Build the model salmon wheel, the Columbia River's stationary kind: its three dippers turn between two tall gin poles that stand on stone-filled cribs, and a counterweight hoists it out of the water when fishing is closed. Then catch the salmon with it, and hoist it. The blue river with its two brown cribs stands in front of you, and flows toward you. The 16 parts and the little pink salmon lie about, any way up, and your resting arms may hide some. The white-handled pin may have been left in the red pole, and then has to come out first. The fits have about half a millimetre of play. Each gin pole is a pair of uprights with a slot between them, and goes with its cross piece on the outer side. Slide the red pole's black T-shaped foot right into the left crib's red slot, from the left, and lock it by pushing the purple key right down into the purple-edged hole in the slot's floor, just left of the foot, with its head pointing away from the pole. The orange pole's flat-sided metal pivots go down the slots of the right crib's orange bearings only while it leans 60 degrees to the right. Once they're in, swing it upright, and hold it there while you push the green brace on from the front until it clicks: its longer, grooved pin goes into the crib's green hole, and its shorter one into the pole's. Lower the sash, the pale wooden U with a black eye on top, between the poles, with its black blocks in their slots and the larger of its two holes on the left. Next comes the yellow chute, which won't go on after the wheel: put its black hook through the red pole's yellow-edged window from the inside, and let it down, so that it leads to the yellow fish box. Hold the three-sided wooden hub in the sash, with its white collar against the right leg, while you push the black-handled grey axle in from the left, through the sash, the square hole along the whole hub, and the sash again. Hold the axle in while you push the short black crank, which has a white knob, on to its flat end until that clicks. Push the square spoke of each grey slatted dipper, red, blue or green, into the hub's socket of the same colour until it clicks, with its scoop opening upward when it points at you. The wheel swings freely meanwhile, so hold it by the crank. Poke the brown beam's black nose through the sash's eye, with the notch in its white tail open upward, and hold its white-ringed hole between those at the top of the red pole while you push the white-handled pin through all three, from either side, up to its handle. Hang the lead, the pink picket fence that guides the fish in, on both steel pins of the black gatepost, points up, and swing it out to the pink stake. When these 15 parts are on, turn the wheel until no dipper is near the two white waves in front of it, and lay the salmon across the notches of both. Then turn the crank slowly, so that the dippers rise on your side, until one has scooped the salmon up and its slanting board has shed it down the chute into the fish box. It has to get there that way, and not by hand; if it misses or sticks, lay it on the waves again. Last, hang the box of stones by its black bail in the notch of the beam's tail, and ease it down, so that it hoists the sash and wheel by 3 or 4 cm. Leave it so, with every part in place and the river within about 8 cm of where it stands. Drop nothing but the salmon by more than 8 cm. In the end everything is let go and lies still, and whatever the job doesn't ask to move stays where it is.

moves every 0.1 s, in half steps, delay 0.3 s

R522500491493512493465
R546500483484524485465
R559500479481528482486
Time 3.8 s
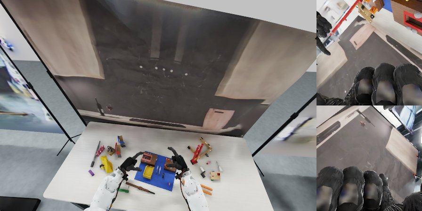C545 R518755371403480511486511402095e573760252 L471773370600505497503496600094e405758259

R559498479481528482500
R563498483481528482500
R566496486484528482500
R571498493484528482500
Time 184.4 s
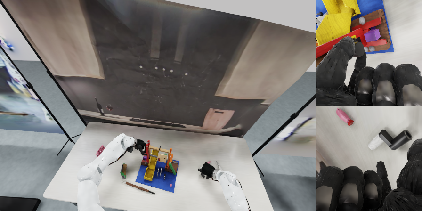C545 R596806365499600498552499414053e606732262 L474787396557558442519559578015e406722327

hold
hold
hold
R497518500
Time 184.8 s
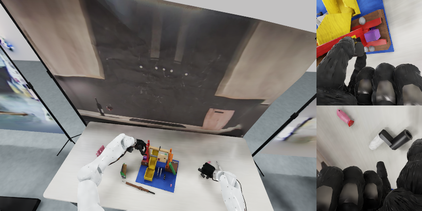C545 R596805365498600499551500414053e601739260 L474787396557558442519559578015e406722327

R497532500
R497532500
R499524501
R499522501e503494508
R497520500e506494508
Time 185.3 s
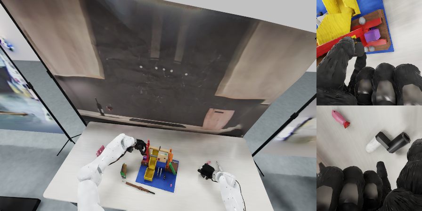C545 R596809365498600499551500414053e601740261 L474787396557558442519559578015e406722327

R501516499
R503510503
R503510503
R500514503
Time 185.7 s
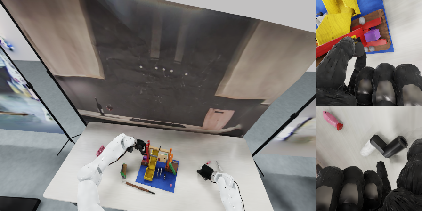C545 R595813365498600499551500414053e601740262 L474787396557558442519559578015e406722327

R500516500
R500510500
hold
hold
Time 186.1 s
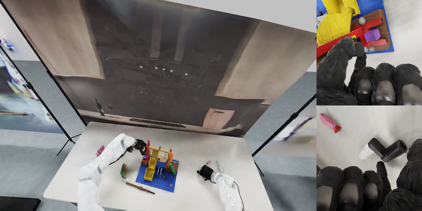C545 R595816365498600499551500414053e600740263 L474787396557558442519559578015e406722327

hold
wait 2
R499500501500500500460
R500500500500500500460
R500500500500500500472
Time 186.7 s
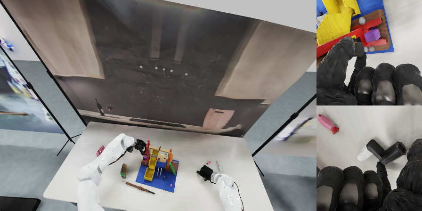C545 R596816365498600499551500414053e600741263 L474787396557558442519559578015e406722327

R500500500500500500472
R500500500500500500472
hold
hold
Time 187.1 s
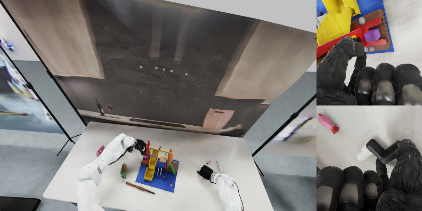C545 R595816365498600499551500414034e600741263 L474787396557558442519559578015e406722327

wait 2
R499478499500506500490
R497456497500512500490
R494464494501524499490
R494484492501534499490
R486498486499538501490
R487496488499538501490
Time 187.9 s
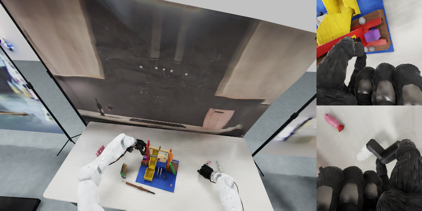C545 R595812365498600499544500410034e599741260 L474787396557558442519559578015e406722327

R486494492501538501490
R486496492501538501490
R484496490501536501490
R484496490501536501490e461524480
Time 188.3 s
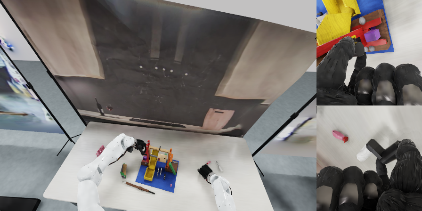C545 R594810364499600499519499402034e593747252 L474787396557558442519559578015e406722327

R486496492501538501490
R486496492500538503490
R483496492500538503490
R484496493501538501490
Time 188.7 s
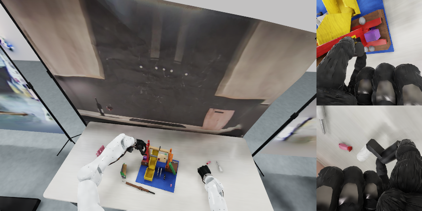C545 R592810362499600500491500400034e585753248 L474787396557558442519559578015e406722327

R481498493501536501490
R483498495501536501490
R483498495501538501490
R483498498501538501490
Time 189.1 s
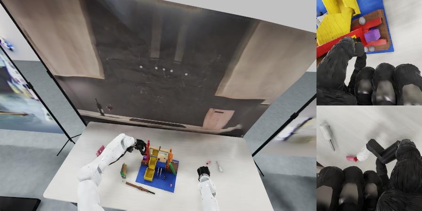C545 R591810360499600500463500407034e575758247 L474787396557558442519559578015e406722327

R483498498500536503490
R483498498500536503490
R484502496501538501490
R484504496501538501490
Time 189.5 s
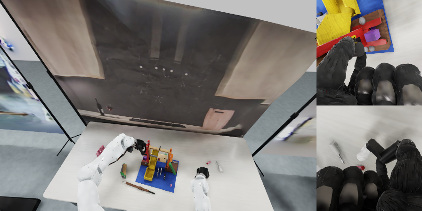C545 R589810358499600500439500421034e566762250 L474787396557558442519559578015e406722327

R484504496500536503490
R484502496501536501490
R484504496501538501490
R484506496500538503490
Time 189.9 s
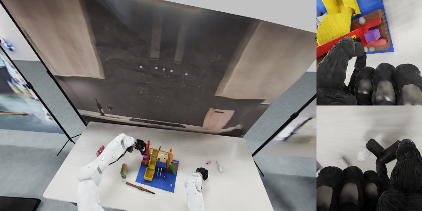C545 R587810357499600501420500440034e557765255 L474787396558558442519559578015e406722327

R486504497500538503490
R486502497501538501490
R487504496501538501490
R487504496500538503490
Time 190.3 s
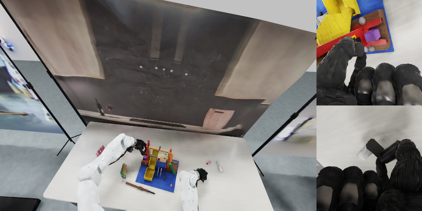C545 R585810355500600501406500465034e549766262 L474787396558558442519559578015e406722327

R489506497500538503490
R489508497500538503490e437486551
R493512499499524501490e444488535
R490518499500510503490
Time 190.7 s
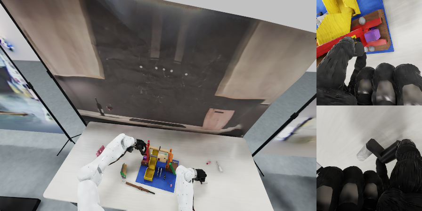C545 R583811354500600502400500492034e541766270 L474787396558558442519559578015e406722327

R500518497
R500516497500502500490
R500516497499504501490e486496506
R501514499e485496507
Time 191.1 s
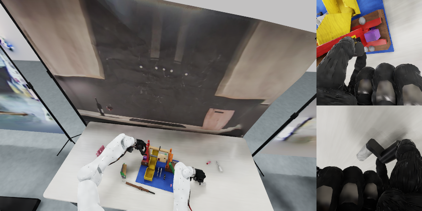C545 R581813354500600502400500506034e533764276 L474787396558558442519559578015e406722327

R499508499
hold
hold
hold
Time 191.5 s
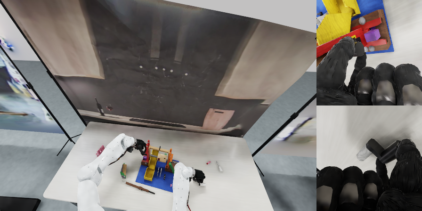C545 R581816354500600502400500507034e532764277 L474787396558558442519559578015e406722327

hold
R501500499500500500518
R501500499500500500518
R501500499500500500515
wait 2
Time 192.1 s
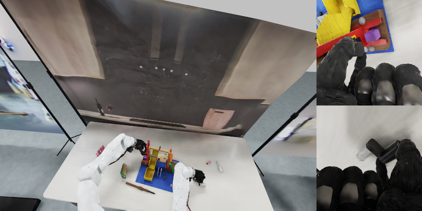C545 R581816353500600502400500507037e531764277 L474787396558558442519559578015e406722327

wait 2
R500476500501496501500
R500452500503494503500
R501456501509482505500
R501476501513470510500
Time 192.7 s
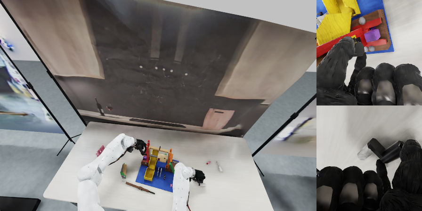C545 R582815353500600502400500507042e531764276 L474787396558558442519559578015e406722327

R510492496513468510500
R511496494511468508500
R510498496511468508500
R511498494511468508500e541504443
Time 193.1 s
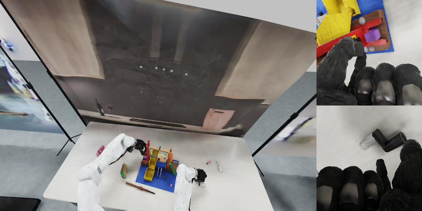C545 R581809354492599508401493491042e533765269 L474787396558558442519559578015e406722327

R513498493513468507500e543500444
R514498494513468507500
R513502493511468508500
R515500493510470507500
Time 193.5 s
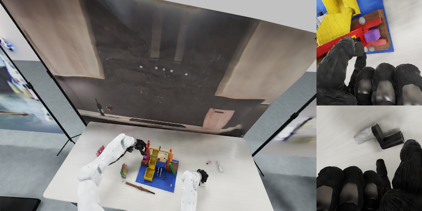C545 R582809355482597514407487467042e540766258 L474787396558558442519559578015e406722327

R514500491510470507500
R513500495511468508500
R514502494511468508500
R515502495511468508500
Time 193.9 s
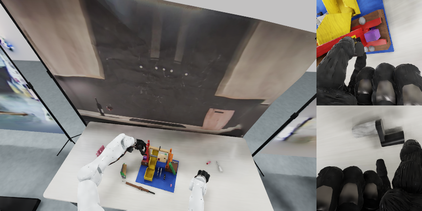C545 R583809354471594518418485444042e547765249 L474787396558558442519559578015e406722327

R514504494510470510500
R517504494509470508500
R515506495510468507500
R515506495511468508500
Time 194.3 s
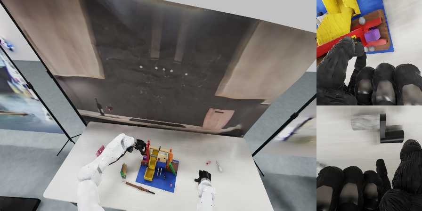C545 R583808355459589518436486425042e554763244 L474787396558558442519559578015e406722327

R514506494510470510500
R515504495510470510500
R513504498510468510500
R514504500511468508500
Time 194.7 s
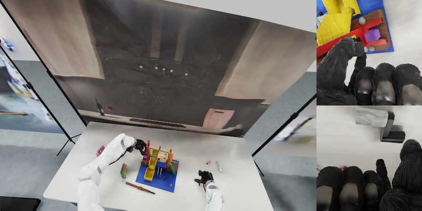C545 R584808355449584515456490411042e563761242 L474787396558558442519559578015e406722327

R514504503511468508500
R513504501510468510500
R509502503506482506500e547480515
R509502503e528486502
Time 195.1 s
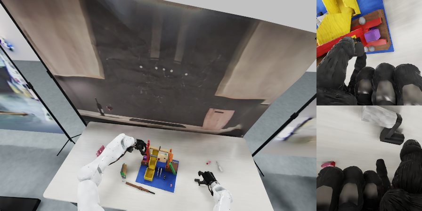C545 R585809354440579509479496402042e572759244 L474787396558558442519559578015e406722327

R501506499
R500506497
hold
hold
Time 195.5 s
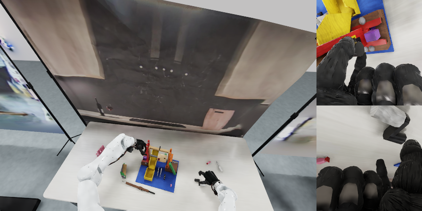C545 R587808355436577506490499400042e579756247 L474787396558558442519559578015e406722327

hold
R489516500500502500490
R480528500500504500490
R476528499
R479522499e511492491
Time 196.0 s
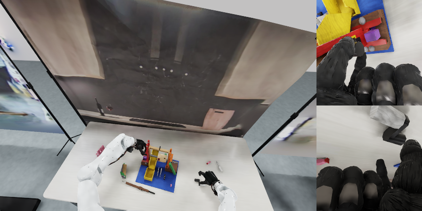C545 R587809355436577506490499401042e579756247 L474787396558558442519559578015e406722327

R484518502e518488493
R487520496
R489516497500500500500
R492510500
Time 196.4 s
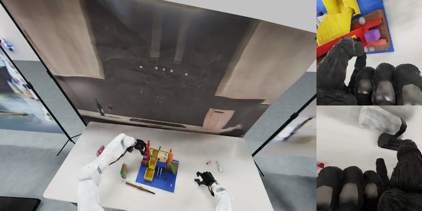C545 R583813355436576508488500401036e578756246 L474787396558558442519559578015e406722327

R490512502
R490512502e508494500
R490510502e510494498
R496508499
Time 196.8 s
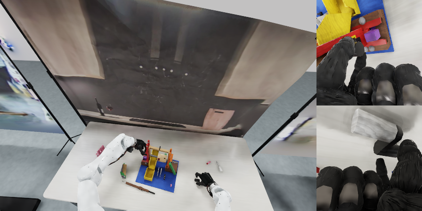C545 R581816355436577507488500401036e579756246 L474787396558558442519559578015e406722327

R499504499
hold
hold
hold
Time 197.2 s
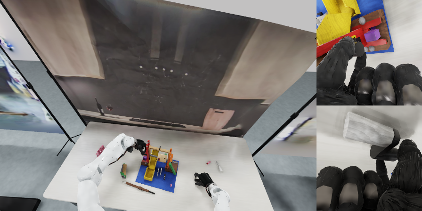C545 R580818355436576507488500401036e580755246 L474787396558558442519559578015e406722327

R500500500500500500466
R500500500500500500466
R500502500500500500489
R500502500500500500489
R500500500500500500489
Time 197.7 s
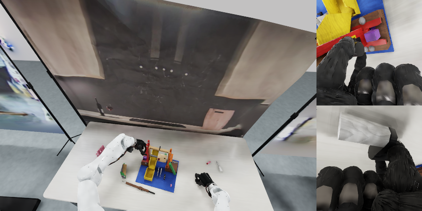C545 R580817355436576507488500401017e580755246 L474787396558558442519559578015e406722327

R500492500
R500484500
R501468501
R501456501
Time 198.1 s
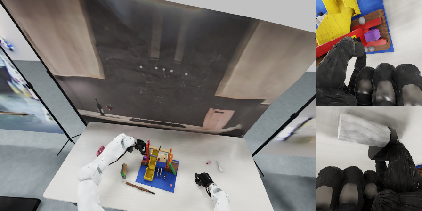C545 R580817355436576507488500401017e580755246 L474787396558558442519559578015e406722327

R503446503
R504442501
R504464501
R503488500
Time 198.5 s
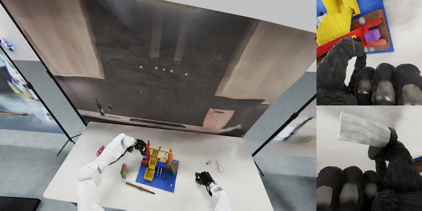C545 R579811355435576507488499401017e581754244 L474787396558558442519559578015e406722327

hold
hold
hold
hold
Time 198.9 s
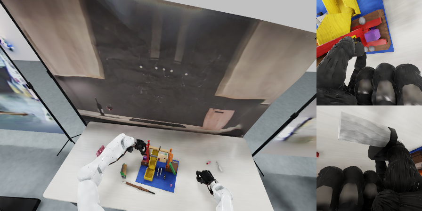C545 R580805355436576507488500401017e582753243 L474787396558558442519559578015e406722327

R479486516490504502490
R458472532480506503490
R446460542482504505490
R447462544480504503490
R443462545479504505490
R446460545480504506490
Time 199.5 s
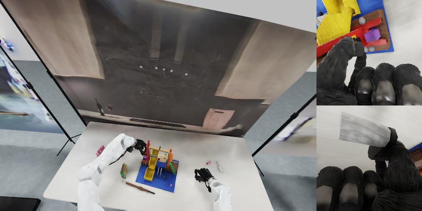C545 R577804357435576503485491402017e581754244 L474787396558558442519559578015e406722327

R446460545480504506490
R444460546480504506490
R446462545482504505490
R447462544480504506490
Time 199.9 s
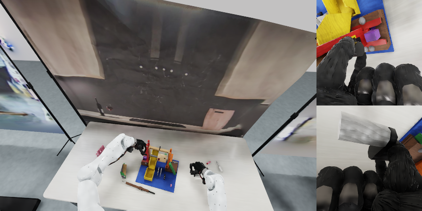C545 R566797365433574492481472406017e581756256 L474787396558558442519559578015e406722327

R447464544479504505490
R450464544482504505490
R467476529492502503490
R474480522492502503490
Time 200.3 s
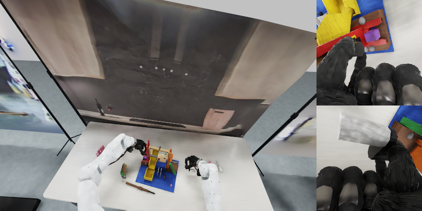C545 R556791373430569483478457413017e579757270 L474787396558558442519559578015e406722327

R475486518489502503490
R474482522492502503490
R479486519493502502490
R483488515493502502490
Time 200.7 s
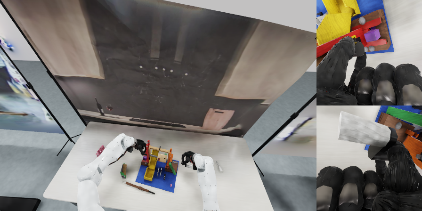C545 R550786378428566479477448418017e577756280 L474787396558558442519559578015e406722327

R483490512
R486490512496500502490
R486492509494500500490
R487492510494500500490
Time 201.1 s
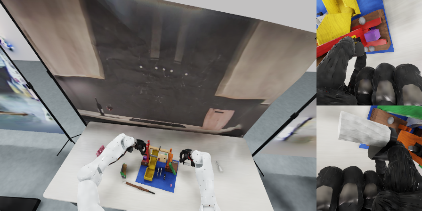C545 R546784381427564477476443421017e575755286 L474787396558558442519559578015e406722327

R486494509e507488515
R492496506e511490508
hold
hold
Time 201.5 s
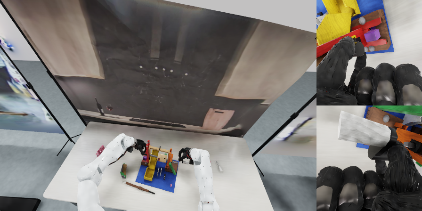C545 R544782382426562474476441423017e574754290 L474787396558558442519559578015e406722327

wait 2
L500500500500500500522
L500500500500500500522
L500500500500500500512
hold
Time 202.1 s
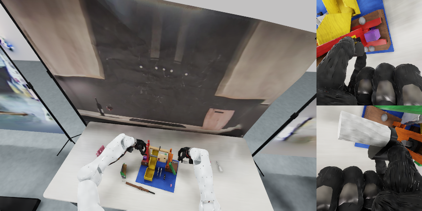C545 R543782383426562474476440423017e575753290 L474787396558558442519559578015e406722327

hold
hold
hold
L501502499514498497500
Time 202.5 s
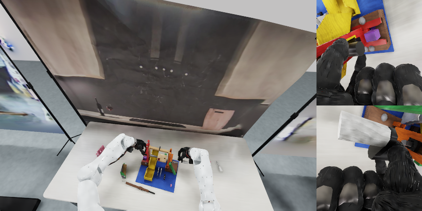C545 R543782383426562474476440423017e576753290 L474787396558558442519559578027e405722326

L501504496528496494500
L497508489531498494500
L497508489531500494500
L500504492532500492500
L498504490532500492500
L498506490531500491500
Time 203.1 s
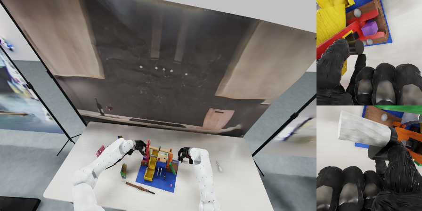C545 R543782383426562474476440423017e576753290 L474787397561565456519542589027e398724321

L498508493531500491500
L498508493532502492500
L498508490531502494500
L498510490530500492500
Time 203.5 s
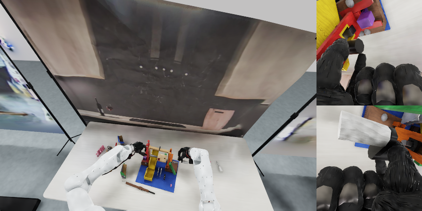C545 R543782383426562474476440423017e576753290 L474786397566570473521517596027e391726314

L498510490531500491500
L498512490531500494500
L498512490531500494500
L500510492530500492500
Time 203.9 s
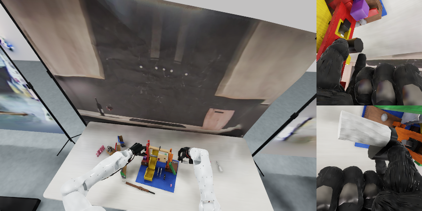C545 R543782383426562474476440423017e576753290 L474786397570571490522492597027e388729308

L497512494530500492500e507530479
L498514496517500497500e508524486
L498514496
hold
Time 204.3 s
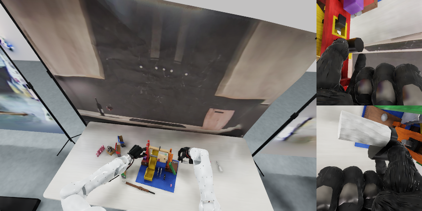C545 R543782383426562474476440423017e576753290 L474786397574567507521467592027e387732305

hold
hold
hold
hold
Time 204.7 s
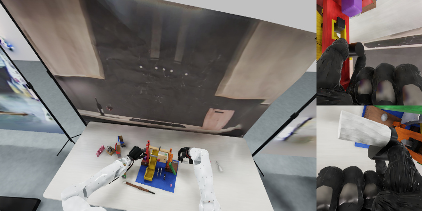C545 R543782383426562474476440423017e576753290 L474787396575566510521463591027e388734303

hold
L500500500511500497500
L500500500522500494500
L500506497525500494500
L500508497524500495500
L500508497513500495500
L500508497
hold
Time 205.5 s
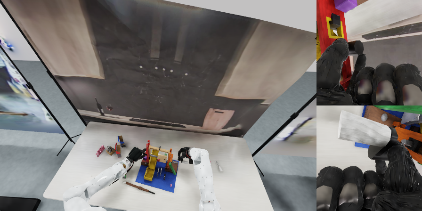C545 R543782383426562474476440423017e576753290 L474786396577560520519448583027e389737302

hold
hold
L500502500499502501471
L500502500499500501471
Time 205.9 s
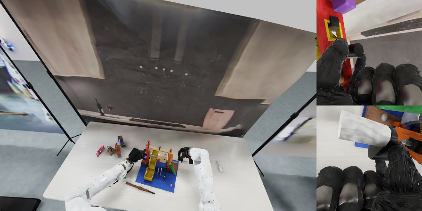C545 R543782383426562474476440423017e576753290 L474787396578559522518445581027e391738302

L499500501500500500489
L499500501500500500489
L499500501500500500489
hold
